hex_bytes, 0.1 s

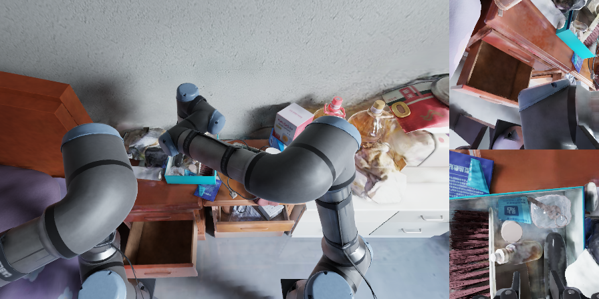R -177 773 661, -15 99 5, -98 -15 12, 34. L -550 659 183, 49 76 43, 74 -62 25, 88. Camera 1299, -1 77 64, 100 2 0

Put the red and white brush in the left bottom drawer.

7947AF80284381A7DD9D6800800800800800800000
